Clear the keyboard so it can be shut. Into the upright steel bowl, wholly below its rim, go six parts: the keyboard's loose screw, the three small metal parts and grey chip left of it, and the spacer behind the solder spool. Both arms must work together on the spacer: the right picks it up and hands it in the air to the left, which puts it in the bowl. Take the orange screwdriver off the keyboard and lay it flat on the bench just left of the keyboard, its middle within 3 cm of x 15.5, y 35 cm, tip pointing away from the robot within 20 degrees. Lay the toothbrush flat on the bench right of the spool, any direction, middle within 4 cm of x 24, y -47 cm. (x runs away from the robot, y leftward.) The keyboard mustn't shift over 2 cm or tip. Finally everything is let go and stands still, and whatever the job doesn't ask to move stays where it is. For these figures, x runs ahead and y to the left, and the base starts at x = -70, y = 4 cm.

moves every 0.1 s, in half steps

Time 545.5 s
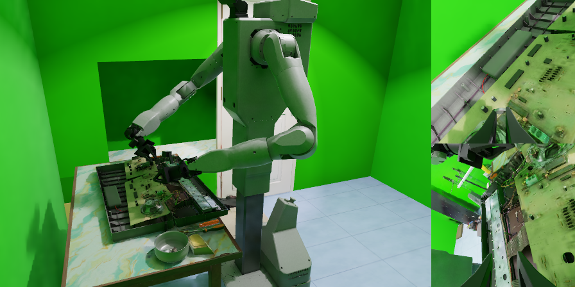C520 R423657617561541432432572483024e458595729 L431660567415544530546530584009e579603531 E500547

R516514538505494515500 L520506439490500486500
R521516542506492519500 L520504435490502481500
R532514546504488523500 L527508427489504477500
R519510537501494513500 L516502444492502486500
R520514539503494514500 L518500440491500488500
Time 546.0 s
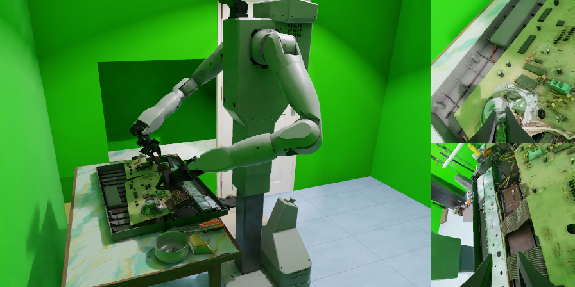C520 R428660625558552437424562481024e460593738 L436661552423557528551530581009e580596522 E500547

R523516542504490518500 L523508438492502482500
R534516547505488521500 L530510430489504477500
R519512537503494514500 L517504442490500486500
R518512539503494514500 L516502438490500486500e502478484
R523514542504490518500 L523506436490502481500
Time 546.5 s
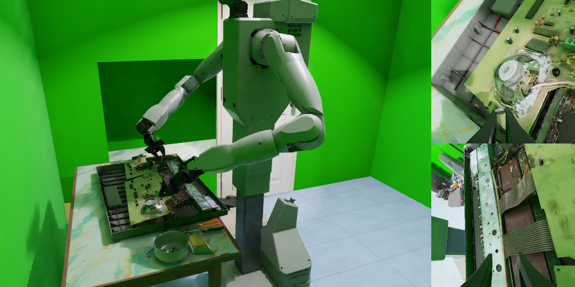C520 R432664633554562443418552478024e462590745 L441664541432569525557527578009e580590517 E500547

R532514546505488521500 L529510427489504477500
R521510535503494514500 L517502447492502486500
R519510537503494514500 L515500435490500486500
R523512541504490518500 L522506435490502481500
R531514548503488520500 L526506424489504479500
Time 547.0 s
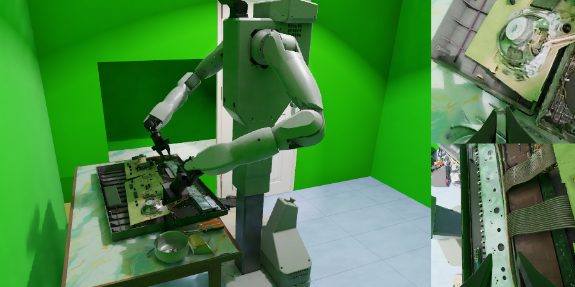C520 R438668643547573450412538472024e465586755 L447667527447581523564521574009e578585513 E500547

R521512535501494513500 L515500442490500486500
R523514542503494514500 L514502439490500486500
R529516549504490518500 L522510440490504481500
R539516555504488518500 L527514427489504477500
R542526566506490519500 L520518428487502476500
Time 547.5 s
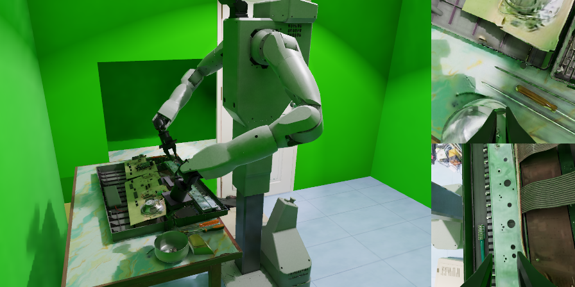C520 R444672653539581456409525466024e469581763 L453671513462591517570515570009e574581510 E500547

R539528568506488524500 L518522428486502476500
R540522559505488521500 L512522443489502479500
R534520547505488521500e530484534 L509536452489502479500e462514511
R527520538504488523500e526488527 L507548464487504476500
R528518527504490518500 L504548482490502479500
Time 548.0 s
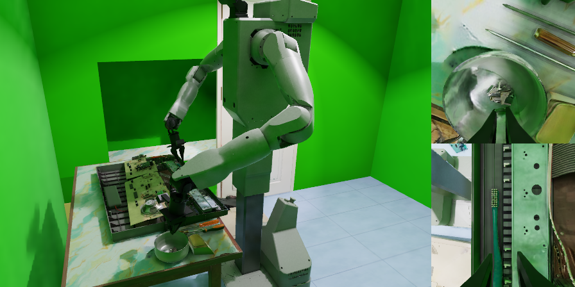C520 R451679665525590464410508457024e475577772 L459681498483598506574508567009e566582510 E500547

R520512516503492514500 L499540497495502483500
R506508507503494514500 L496532494494502487500
R504506501502496511500 L493528489493502489500
R506504500501496509500 L496522494495502490500
R508504501500496504500 L497518501498500493500
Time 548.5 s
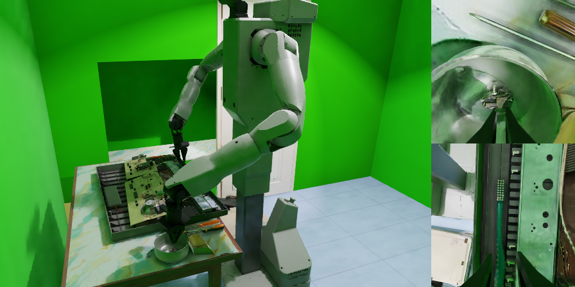C520 R452682667518593467411501454024e476577773 L459688496494600502576503565009e558586513 E500547

R507506498 L495514502498500495500
R506510496 L497514501
R507512494 L498514499498500495500
R509514493 L499514502
R508514495 L497514503498502495500
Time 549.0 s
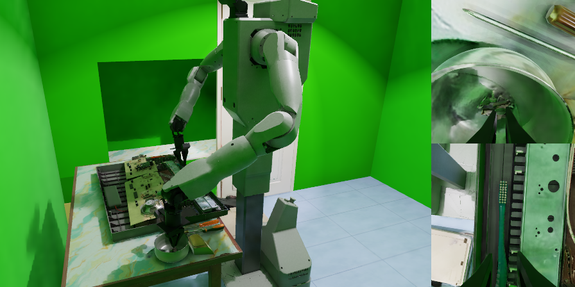C520 R453684666518593467412500453024e476578772 L459693496498600500576501565009e555588515 E500547

R506510496 L497508503
R503504499 L497502503
hold
hold
hold
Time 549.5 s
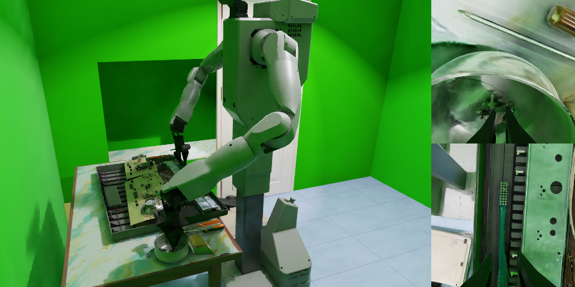C520 R454685666518593467412500453024e476579771 L459694496499600500577501564009e554588516 E500547

R506512496499500502494
R510522491499500502494
R514526490
R515520488
R507514492
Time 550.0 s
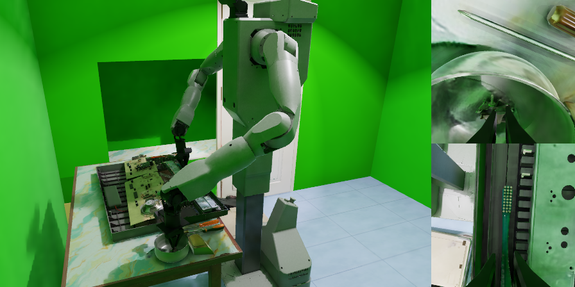C520 R455690664517593467412500453018e477582769 L459694496499600500577501564009e554588516 E500547

R503512492
R505512493
R507512494
R508510495
R504506495
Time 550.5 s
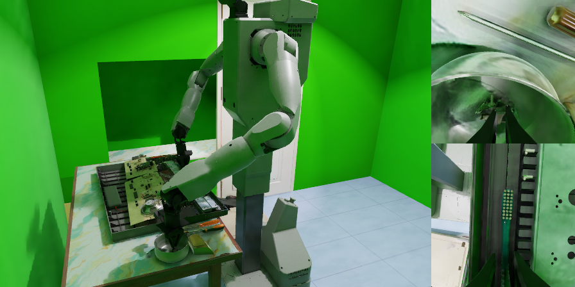C520 R456693663517593467412499453018e477584768 L459694496499600500577501564009e554588516 E500547

hold
hold
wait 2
R500498500500500500494
R500498500500500500494
R502498501500500500491
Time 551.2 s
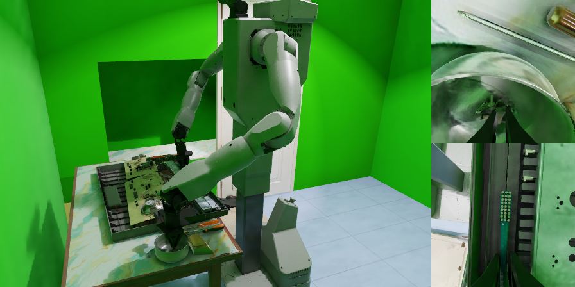C520 R456693663517593467412499453012e477585767 L459694496499600500577501564009e554588516 E500547

R500498500500500500493
R500498500500500500494
R502498501500500500495
R502498501500500500495
R500498500500500500504
hold
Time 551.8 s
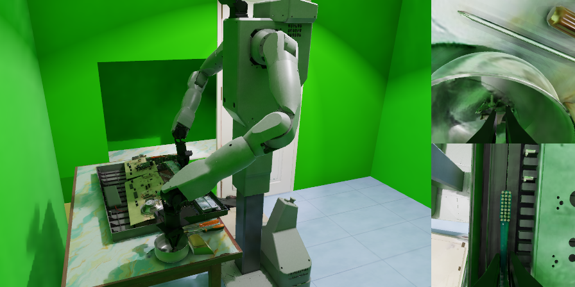C520 R456693663517593467412499453010e477584768 L459694496499600500577501564009e554588516 E500547

hold
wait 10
R500476500 L500498500500500500509
R500456500500502500500 L500498500500500500509
R495432502500508500500 L500498500500500500507
R485422512500514500500
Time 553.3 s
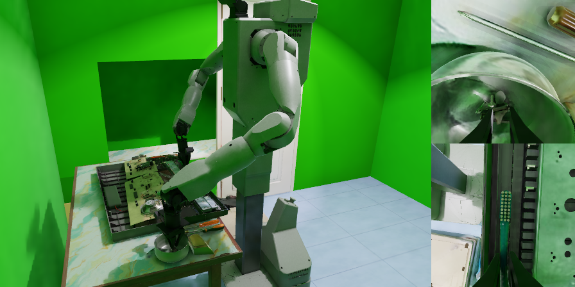C520 R458686662517593466410500456010e477581770 L459694496499600500577501564016e554588515 E500547

R479430511502514501500
R466434522502520501500 L500478500
R454430526500528500500 L500458500
R446440531499536502500 L504436500
R442458541501538503500 L511420487
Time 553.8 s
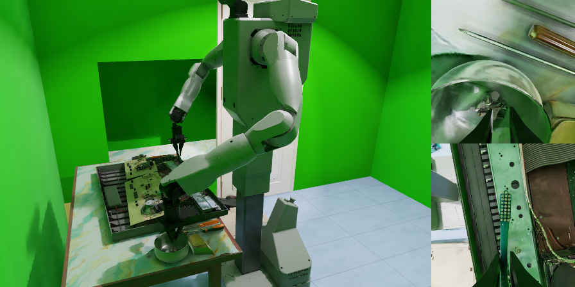C520 R446670666507592462402498478010e478573777 L459687500500600501578500563016e556586513 E500547

R474482529503522499500 L514444480
R476494530503520497500 L514444484
R459492530501528498500 L517436494
R456490527500526500500e516494510 L512442502
R448496538504526501500e514494509 L510456497
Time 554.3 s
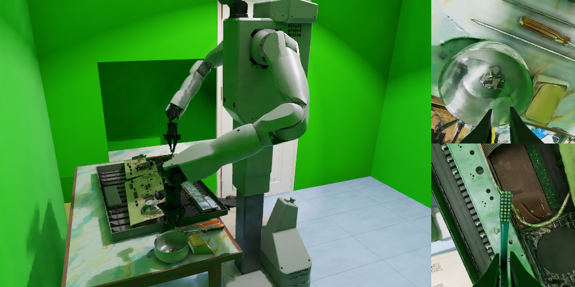C520 R438668671501592461400499497010e480570780 L460674499499600501578500563016e561579508 E500547

R447502540503530499500 L514464490
R462504535501524496500 L511470493
R454502538503526499500 L506482496
R439496539502530501500 L505492498
R449498535502526501500 L504496500
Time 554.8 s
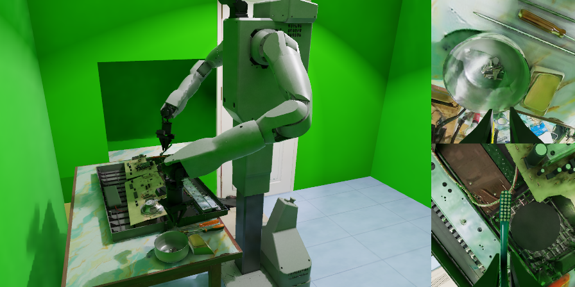C520 R424668680491592463403499523010e482570782 L462669498499600500577501563016e563576506 E500547

R450500537503526499500 L504496500
R446500538501530498500 L505496498
R452498531500524500500 L505496498
R448498532500526500500 L503496497
R445498533501530498500
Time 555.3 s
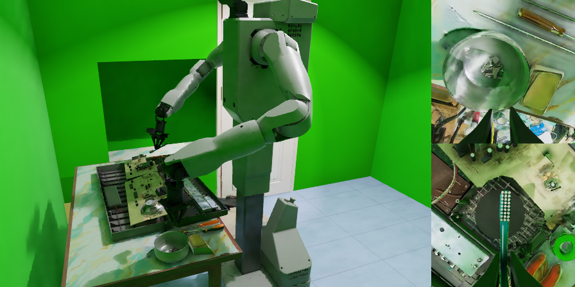C520 R411669688483592466411500545010e483570782 L462669497499600500577501564016e564576506 E500547

R456500527501524498500
R450500531500524500500
R445498533499530497500
R451498529500526500500
R452498527500524500500
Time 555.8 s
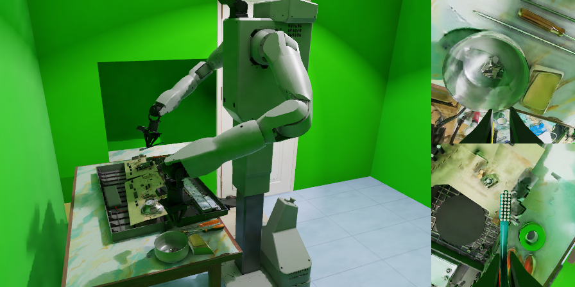C520 R398669696475592471423499564010e483573780 L462669497499600500577500564016e564576506 E500547

R447500529501530498500e489506490
R455500524501524498500e487502489
R445498527500526500500
R436498530499534502500
R454500520499524502500
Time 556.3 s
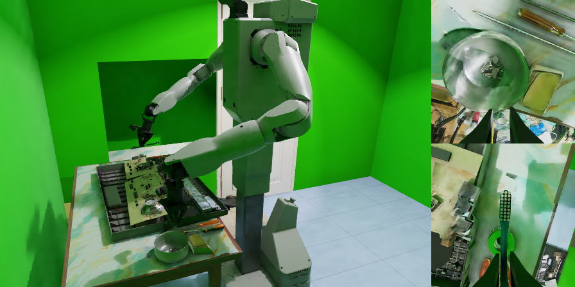C520 R385670704468592479442498582010e481577776 L462669497499600500577500564016e564576506 E500547

R469514516499522497500
R463524519497532497500e488520474
R456544522498528499500e483526466
R456548516498514499500
R458536510497508501500
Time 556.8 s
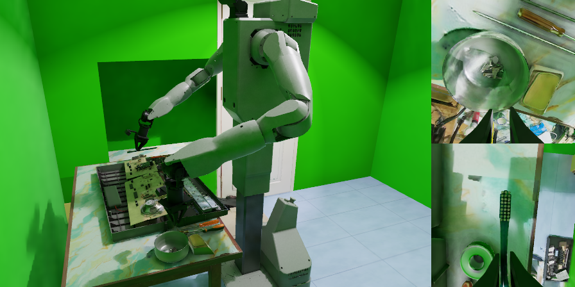C520 R377681711466593485458499591010e479583770 L462669497499600500577500564016e564576506 E500547

R471538502
R481538499
R491540497
R493530495
R491520495
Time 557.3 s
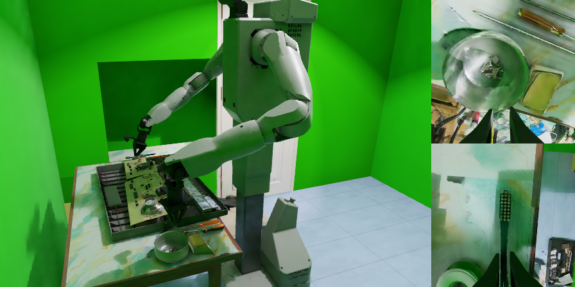C520 R375691712466593485459500591010e477588764 L462669497499600500577500564016e564576506 E500547

R489512496
R491510495e486496491
R494508493e488494493
R491500497
R487498500
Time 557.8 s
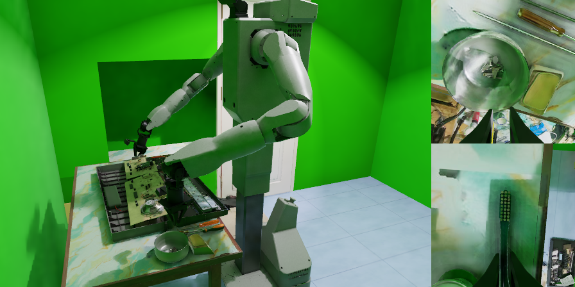C520 R375696711467593485459500591010e476589762 L462669497499600500577500564016e564576506 E500547

R490500498
R494504493
R494498493
R496494494
R498494495
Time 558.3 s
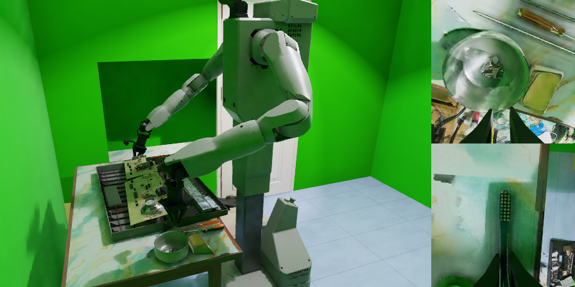C520 R374696711466593485460500591010e476589761 L462669497499600500577500564016e564576506 E500547

R497494497
R497494497
R497494497
R497494497
R497496497
R499496497
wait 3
R500498500500500500514
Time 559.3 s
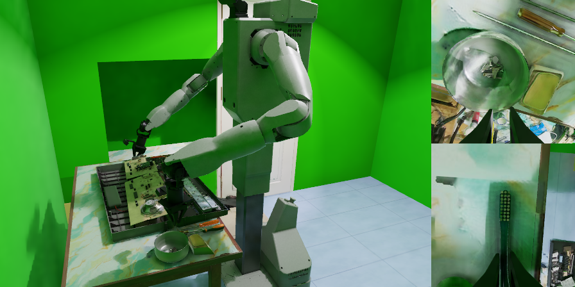C520 R373696711465593485459500591012e475589761 L462669497499600500577500564016e564576506 E500547

R500498500500500500511
R500498500500500500507
hold
hold
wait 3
R500482500
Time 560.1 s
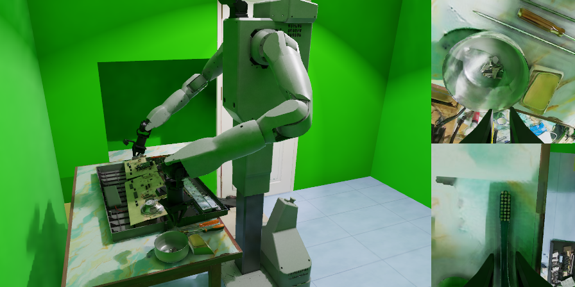C520 R373696711465593484459500591021e475589762 L462669497499600500577500564016e564576506 E500547

R500468500
R506454500
R506444513
R513440522
R520442522
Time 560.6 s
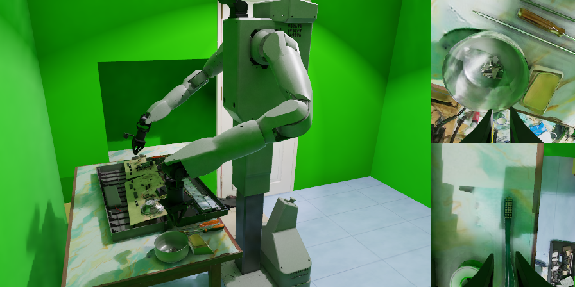C520 R375684710465592483459501591021e477584767 L462669497499600500577500564016e564576506 E500547

R519454518
R514464514
R509482510
R506492507
R504498506
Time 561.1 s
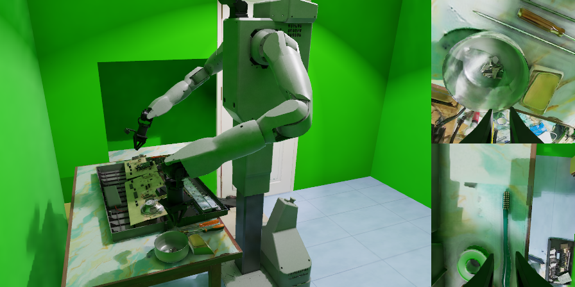C520 R377679711465592484459501591021e478580772 L462669497499600500577500564016e564576506 E500547

R502498505
R502498505
R502498505
R500498504
R501496503
R499496502
hold
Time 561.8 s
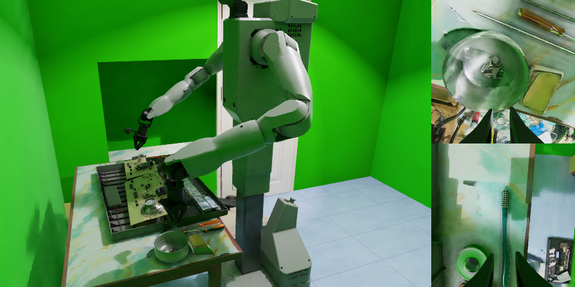C520 R377678712465592484459500591021e478580772 L462669497499600500577500564016e564576506 E500547

hold
hold
hold
hold
hold
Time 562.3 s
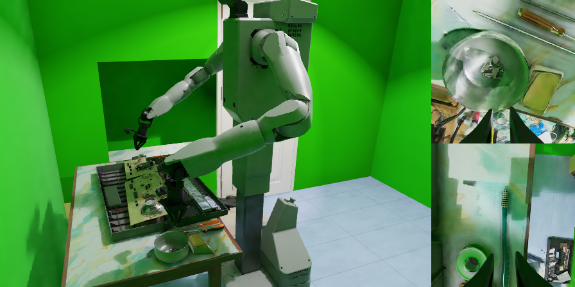C520 R377678712465592484459500591021e478580772 L462669497499600500577500564016e564576506 E500547

hold
hold
hold
hold
hold
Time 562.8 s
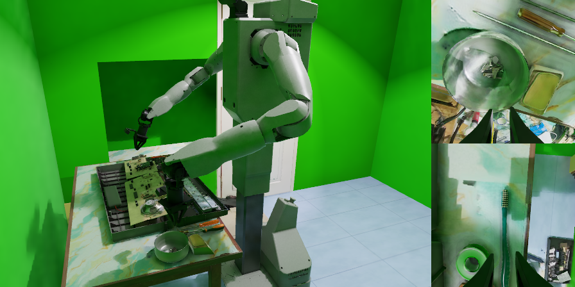C520 R377678712465592484459500591021e478580772 L462669497499600500577500564016e564576506 E500547

done
